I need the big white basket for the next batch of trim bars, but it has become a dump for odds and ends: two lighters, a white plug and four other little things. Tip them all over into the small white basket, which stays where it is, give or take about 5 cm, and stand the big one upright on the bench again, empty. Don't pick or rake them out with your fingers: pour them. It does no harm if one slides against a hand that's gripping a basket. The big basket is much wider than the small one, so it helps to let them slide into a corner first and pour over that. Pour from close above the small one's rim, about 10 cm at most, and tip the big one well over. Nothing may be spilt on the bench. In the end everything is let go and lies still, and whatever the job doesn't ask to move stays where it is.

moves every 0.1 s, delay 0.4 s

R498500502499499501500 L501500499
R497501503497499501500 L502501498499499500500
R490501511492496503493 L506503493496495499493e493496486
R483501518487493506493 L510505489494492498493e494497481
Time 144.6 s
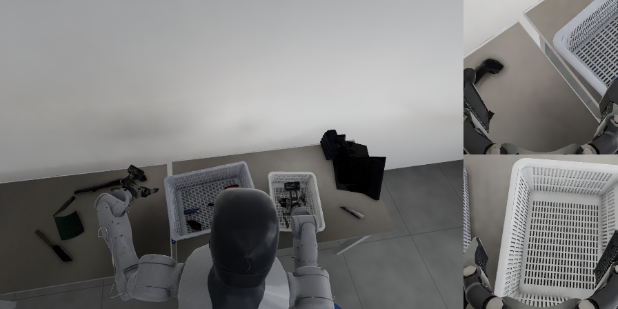C558 R579807389497560580600497506121e578799267 L404800401536562570589500455121e411787287

R475498528483490508486 L517508482492491499486
R469497534480488509490e515483578 L522509479490488498490
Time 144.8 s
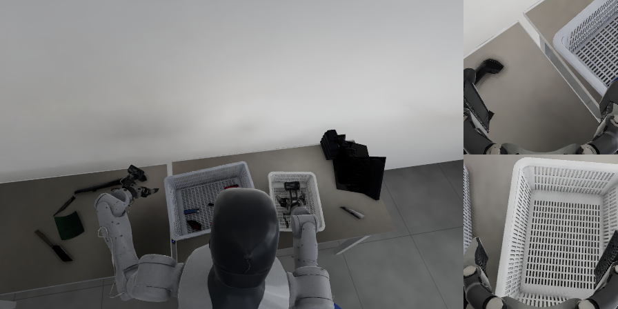C558 R579807389496561579600498507121e578799268 L404800401535562570589500455121e410786286

R461495539480487509482e542465580 L527510475488484496481
R461496539479488507487 L530510472487482496486e507502480
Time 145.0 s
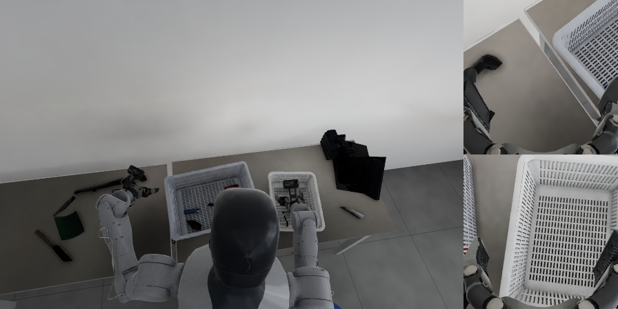C558 R576809391491567573599502511117e579799274 L405801399532564570592497460117e410786284

R464502536482490504478 L533511470486482496478e501498480
R460503534485492504485 L533514467484482496485
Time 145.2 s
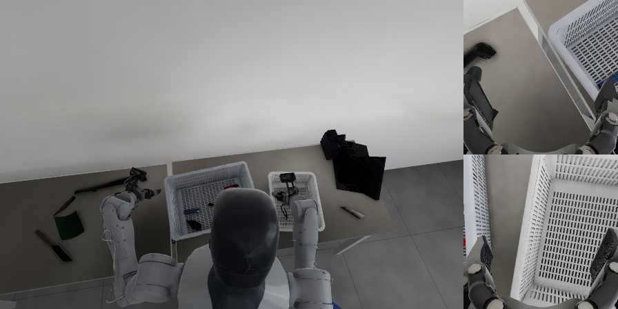C558 R570810396480576562598511517109e581797287 L407802396527568568595494468109e411787281

R456506525490494504481e483471542 L531513471486484496481
R459507519494496502489 L529513476489486496488e495497494
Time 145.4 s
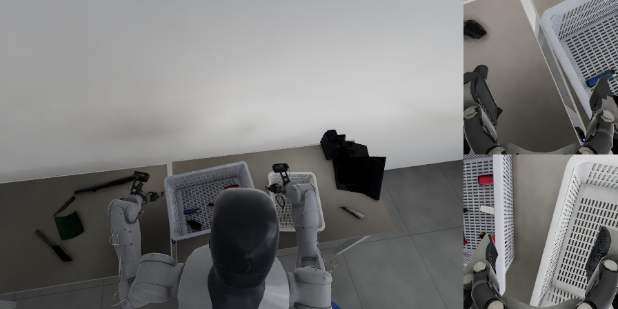C558 R560809403467582547594523524098e587790303 L412804391520573565598488482098e414788277

R469509511497498500487 L522512481491489497487e485492494
R472509506498499500493 L516512483492492499493
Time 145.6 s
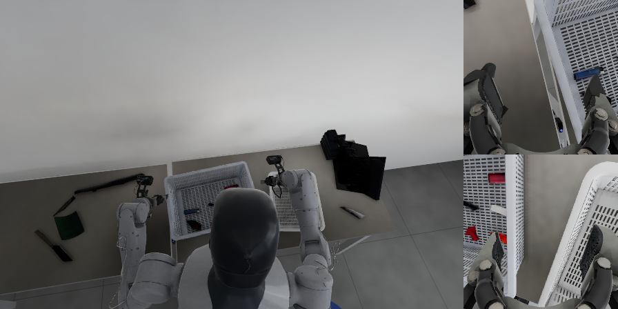C558 R553811410462586535592530527085e590782315 L417807385513580559599485499085e415788274

R483506503499500500494e501492506 L510507490495495499495
R491504501e509492504 L507504495498498499500e484491499
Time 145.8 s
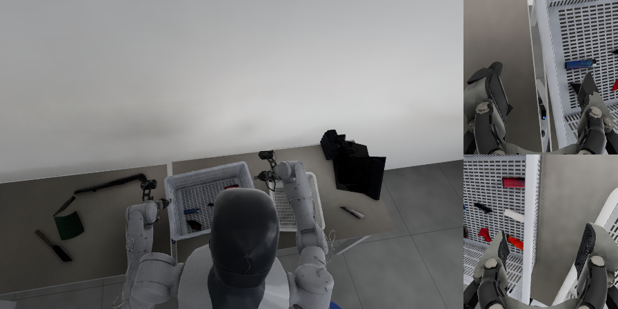C558 R546811413459586529590534528077e587778322 L422809380510584554598483509077e417789273

R503502502 L503501498e483491499
R503501501 L500501498
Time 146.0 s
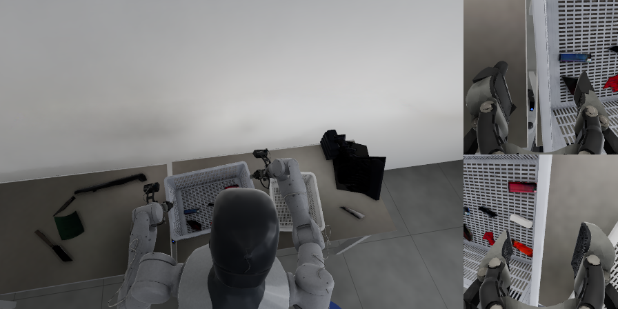C558 R538814416458587526589535529067e583775326 L427812376506588548596481522066e414788272

hold
hold
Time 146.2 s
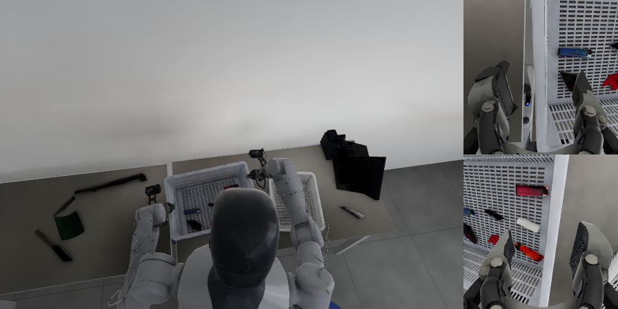C558 R534815416457587525589536529064e582774327 L428813374506589546595481525064e413787272

hold
R499506502501501498500 L501506502499501500500
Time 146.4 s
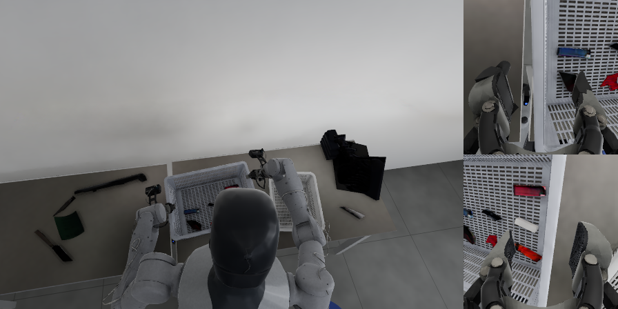C558 R534815417458587525589535529063e584773328 L429813374506589545595481526064e410785271

R497511504501501497500 L500511505
R492527506500502493479 L499525512496501499478e487494513
R487539509499504489479e482494509 L500536518495501499478e485494520
R485539508499503490485e479492511 L498538517495501500484
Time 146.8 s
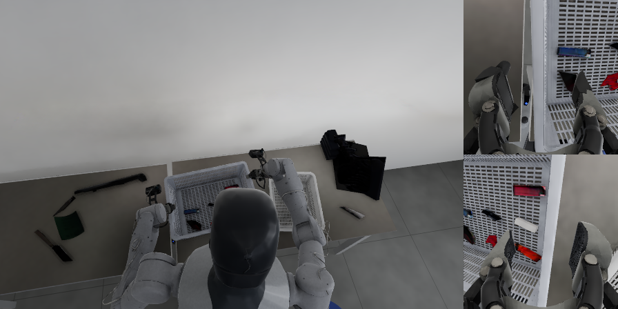C558 R535815417458587526590534528063e584773328 L429814374506589545595481525064e410785272

R489533508500502491500 L502534515495501499495
R494521505500502494500 L502521510497501499500e495497514
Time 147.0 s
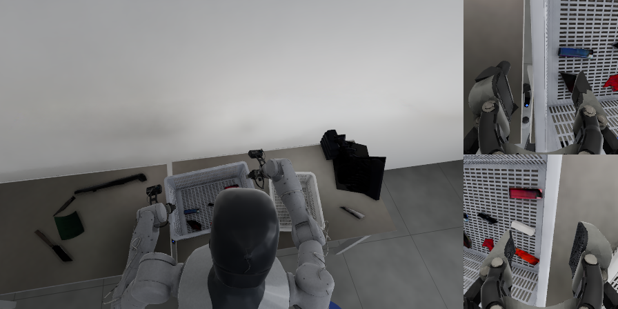C558 R534819418462588527591531527059e582773328 L429817375507590544595481525060e409785273

R494512501499500497500 L502510506e490494509
R497503502500500499460 L499503503500500500460
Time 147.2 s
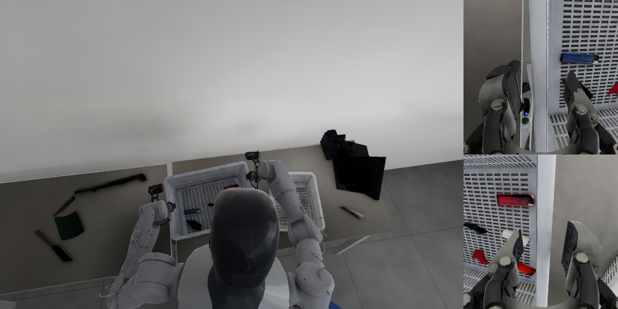C558 R533825420467590528593526524044e580772330 L429823378507591541595481525044e406784276

R498501501500500499460 L500501501500500500460
R499500500500500499473 L500500501500500500473
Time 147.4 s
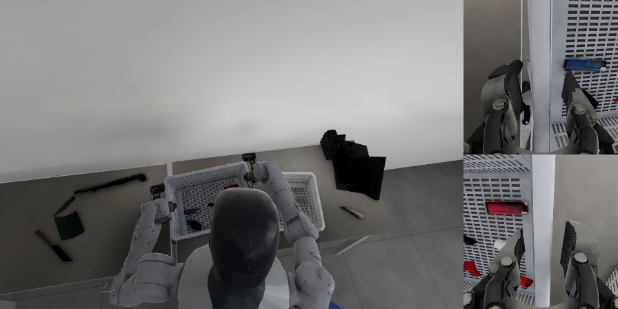C558 R531832422475593528595519523041e575771332 L429831381508592538595482525040e407784279

R500500500500499499488 L499500501500500500486
R500500500500499500488 L499500501500500500486
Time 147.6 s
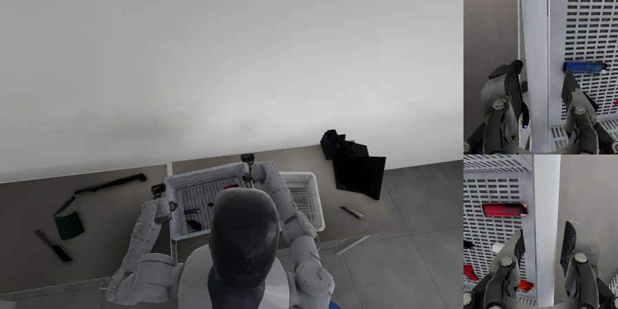C558 R530834422476593528596518522034e573770332 L429832382508592537595481525034e405783281

R499500500500499500488 L499500502500500501486
hold
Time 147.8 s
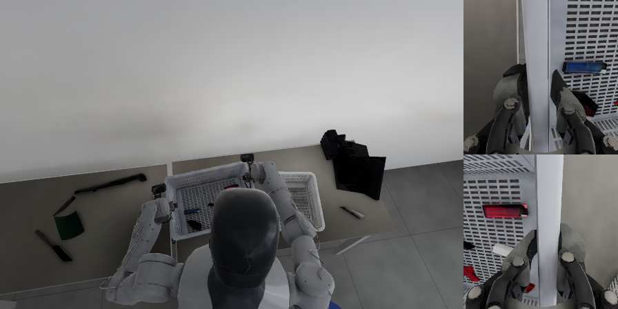C558 R530834422476593528596518522013e573770332 L430832382509592537595481525014e405783281

hold
hold
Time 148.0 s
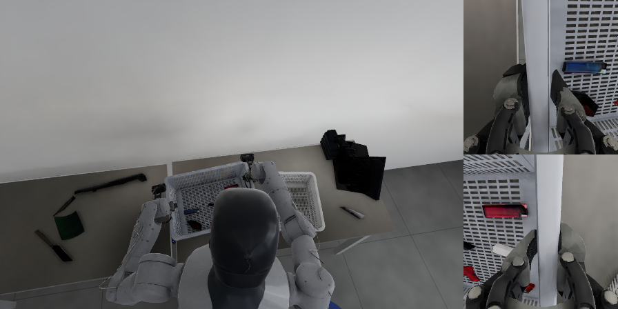C558 R530834422477593528596518522013e573770333 L430832382509592537595481524014e405783281

hold
hold
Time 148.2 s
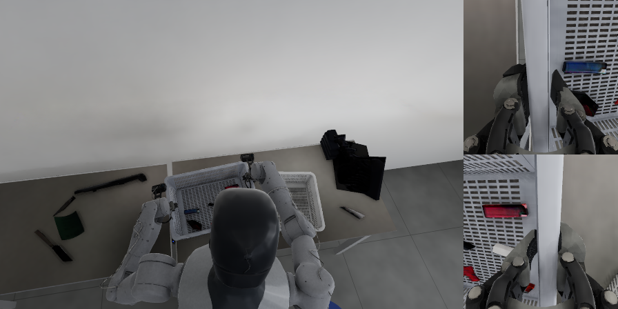C558 R530834422477593528596518522013e573770333 L430832382509593537595481524014e405783281

R500498499 L499496501
R501495499500501501490 L500492502
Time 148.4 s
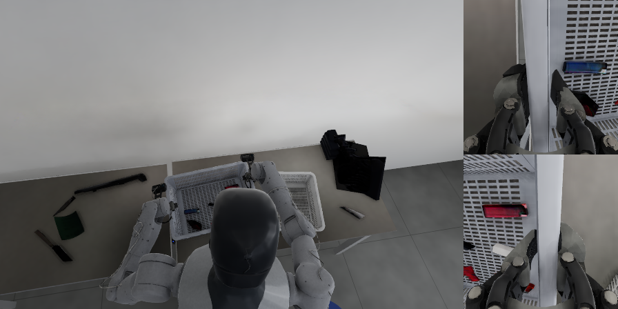C558 R530834422477593528596517522013e573770333 L430832382509593537595481524014e405783281

R507484500502503503490 L503476508502502503490
R512474501503504505490 L506461514504504505490e477482521
R519465503505506507490 L513446522506506507490e472475534
R524462503505507508490 L516438526506507508490
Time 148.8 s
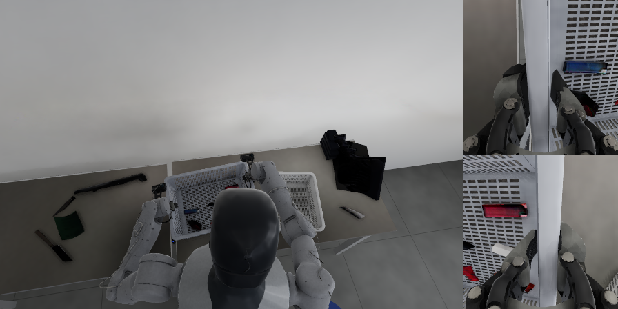C558 R530834422477593527596518522013e573770332 L430832382509593536595482524015e404783282

R528462505506507509490 L522436530507508508490
R530463506506508508490 L525438532507508508490
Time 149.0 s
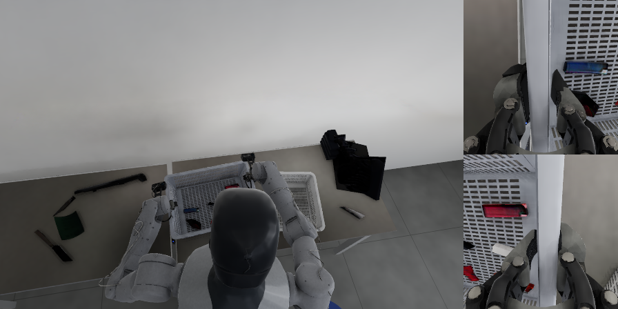C558 R531830422475592529596519521013e576771331 L430827383507593537596484523015e402781284

R532467507506508508490e530497490 L528442532507509508490e479444558
R531469507506507508490e529496490 L527444532507509509490
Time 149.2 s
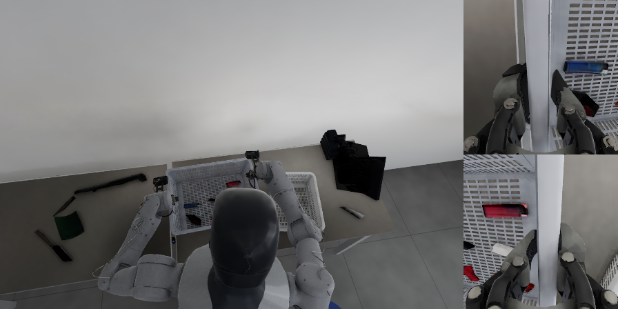C558 R533825422473591532596522519013e579772330 L432820386504592539597487521015e398777289

R534472508506507507490 L531447533508509508490
R535472509506508507490 L533448534508508508490
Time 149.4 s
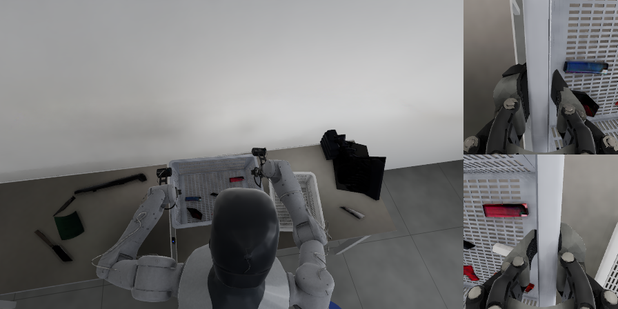C558 R540816423469587538595528514013e586773327 L437805393501590543599492515015e395771301

R538475509507509508490 L538449535508508508490e517451547
R541476510508509508490 L541449537509509508490
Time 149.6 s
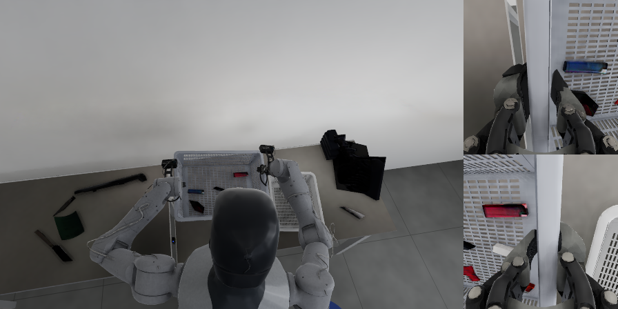C558 R546810424466583543594533510013e591772325 L442794398498589546600497509015e391760313

R543478509508509508490 L545452536509510508490
R545480508508509508490 L548454535509510508490
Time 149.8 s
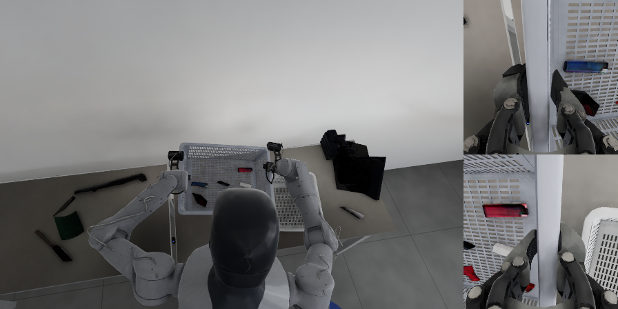C558 R552805426464580548593537508013e596772323 L448785405496586551600502503015e392751322

R546483507508509508490 L551456533509510507490
R547484506509510507490 L553458531510510507490
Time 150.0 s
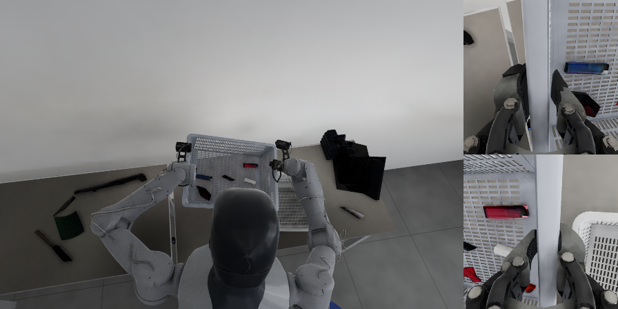C558 R560800428463575555591542504013e599772321 L456775411495583555600508498015e396742332

R549487504509511507490 L556461528511510507490e542471523
R550488502510511507490 L558463526511511507490e543471519
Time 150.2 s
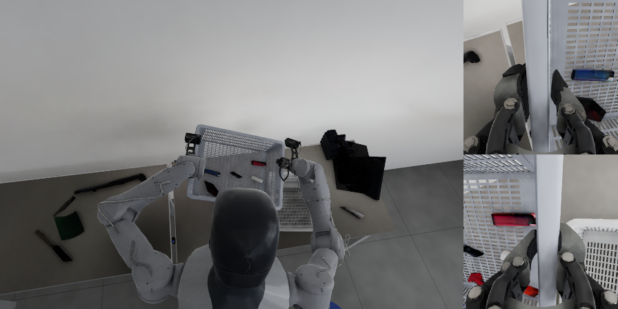C558 R568796430462570561588547501013e602773318 L464766418494580560599513492015e403736339

R550490500511511507490 L560463524511511507490
R551491498511511506490 L562466521512511506490
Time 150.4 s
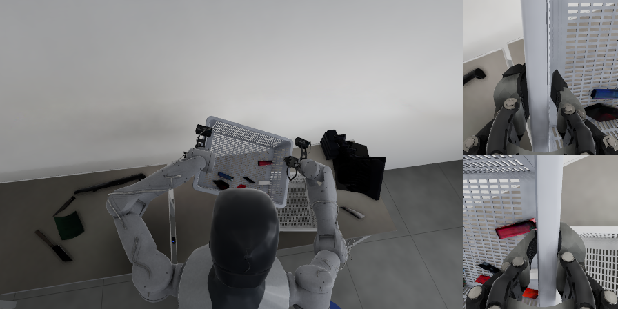C558 R576792432463564568586551499012e604774315 L474758425494575565597519487015e411731345

R552493498511512506490 L564469519513512506490
R551495498512512506490 L565470518513513506490
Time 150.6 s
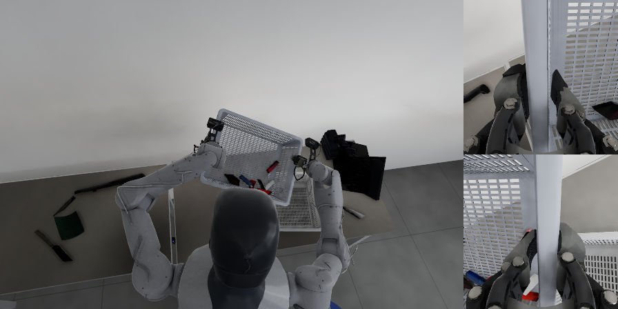C558 R586790433465557575583556496012e606775311 L485751430496570571595525481015e419726349

R551497500513512506490 L565471518514513506490
R551498503514513506490 L566473518515513505490
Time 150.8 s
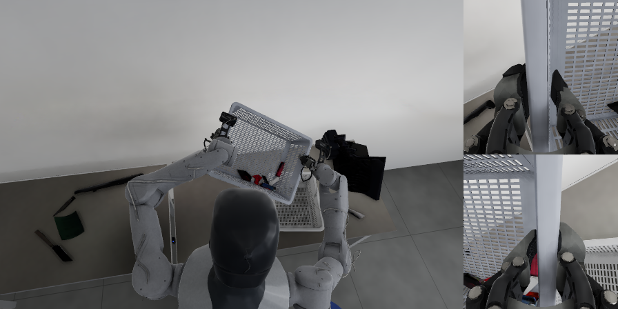C558 R596788433469549581580560495012e608777307 L497744435498564577592531476015e428722352

R549499504516514506490e487513495 L566473517517514505490
R548500503517515506490e484513498 L565474514518515505490
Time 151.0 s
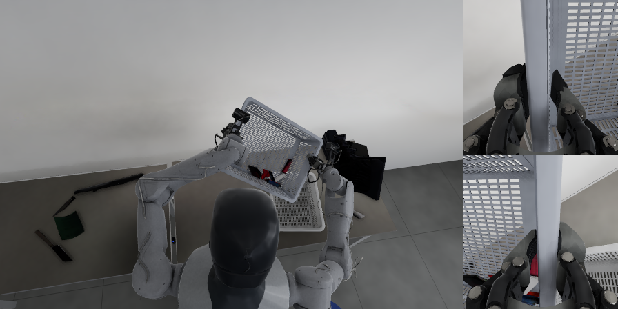C558 R606786433474540588577564494012e608779303 L509738439502557582588537472015e437720354

R538500498516513505490 L553478504516513504490
R529499494514512504490 L542481496514511503490
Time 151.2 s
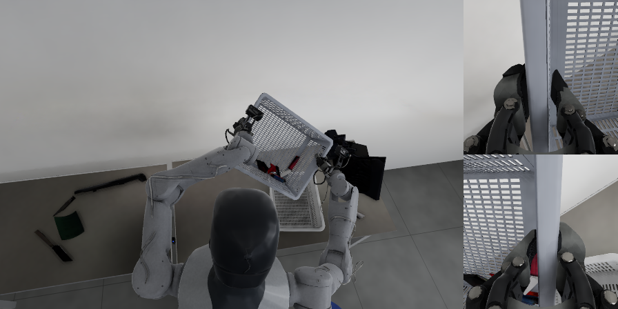C558 R616785433480530593574567494012e608781300 L522733443508548587584544468015e446719354

R517499494508508502490 L526488494509507501490
R509501495504504501490 L514494494505504500490
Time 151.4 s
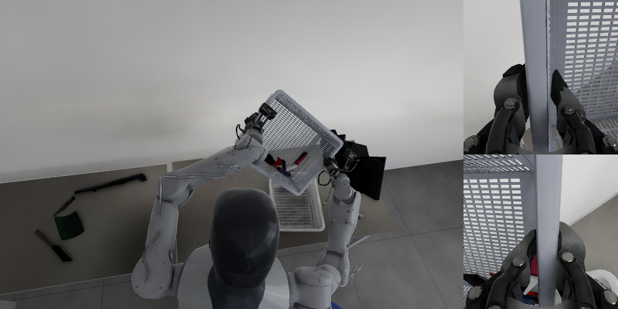C558 R626784435489517598571570495012e605783299 L535727447515537591579550466015e454719354

R505499497 L507497495502502500490
R503500499 L505499497
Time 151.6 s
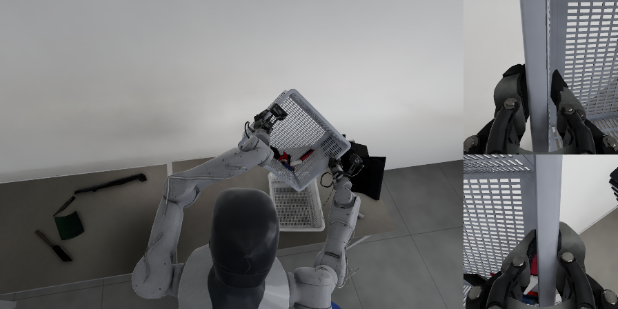C558 R633784434497506600569573498012e603785299 L544723447523527593575556465015e459719353

L504499498
L504499498
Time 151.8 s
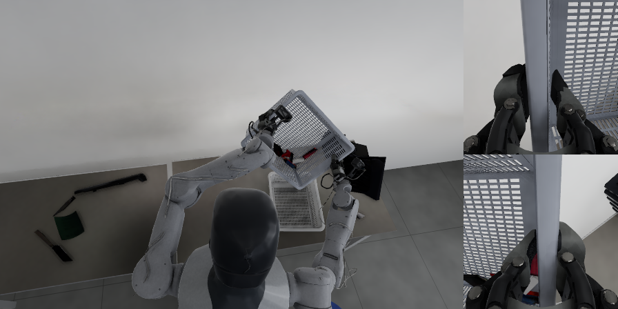C558 R635783433502501600568574498012e601786298 L548721447526523594573559466015e460719353

L503499497
L503499497
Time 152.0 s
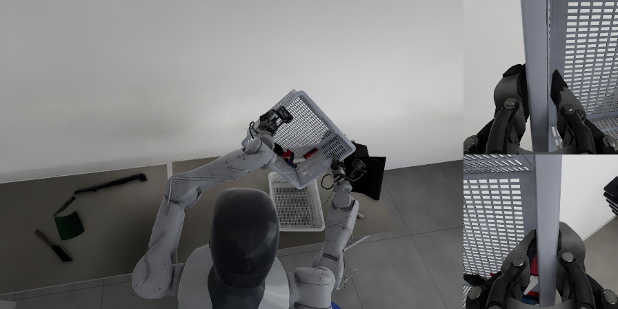C558 R636783433502500600568574499012e601787297 L549721446527522594573559466015e460719353

L503499498
L503499498
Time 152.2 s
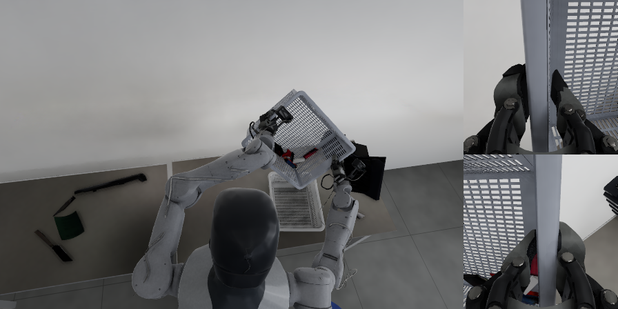C558 R636784433502500600568574499012e601787297 L549721446526522594573559466015e460719353

L503499498
L502499499
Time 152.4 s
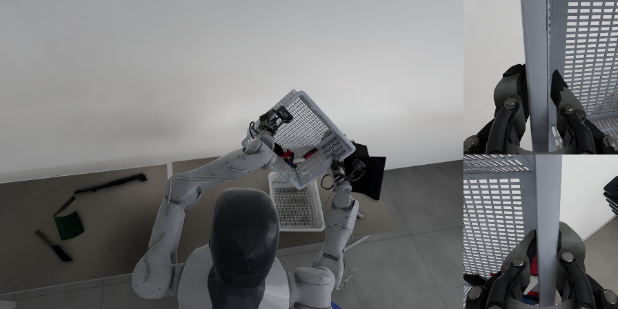C558 R636784433502500600568574499012e601787297 L549721446526522594573559466015e460719353

L502499499
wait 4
R500500499 L502499498501501500490
R501499497502501500490 L503498497502502500490
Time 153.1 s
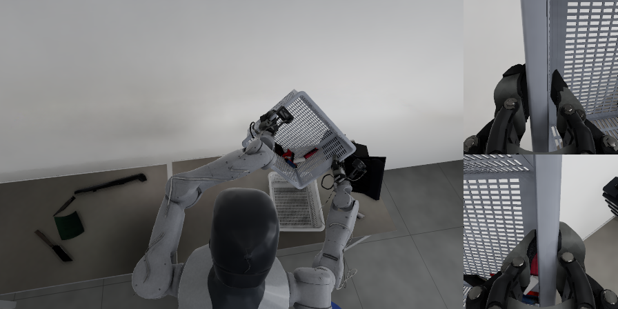C558 R636783433503500600568574498012e601787297 L549721446527522594573559465015e460719353

R505497492506504500490 L508493491506504500490
R506497487508505501490 L511491486509505501490
R505497480510506501490 L510490479510506501490
R504495476511506501490 L509489474511507501490
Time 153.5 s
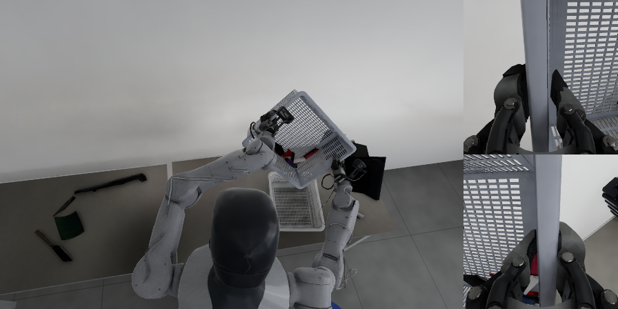C558 R637783433503499600568574498012e601787297 L550720445528521594573559465014e460719353

R502495473511506500490 L506490470511507500490
R501495472512507500490 L504492468512507500490
